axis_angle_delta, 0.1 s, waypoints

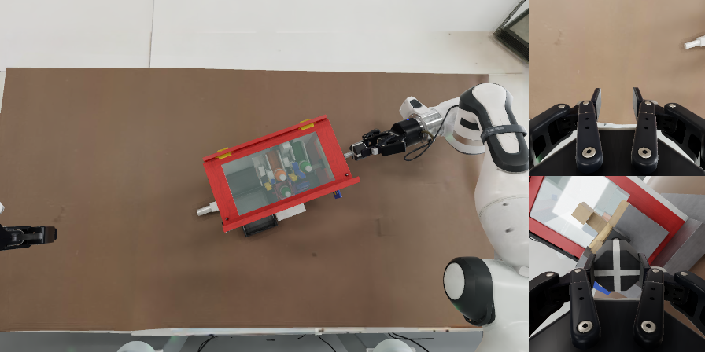R 636 -261 113, -35 94 -2, 52 18 -83, 45. L 420 419 344, 0 1 -100, 7 -100 -1, 40. Camera 451 20 890, 14 -2 -99, 0 -100 2

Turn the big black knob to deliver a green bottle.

right position: -0.2 0.7 0.0; rotation: -0.02 -0.53 -0.85 0.7; gripper: 0.5
left position: 0.0 0.0 0.0; rotation: -0.95 -0.05 0.30 0.5
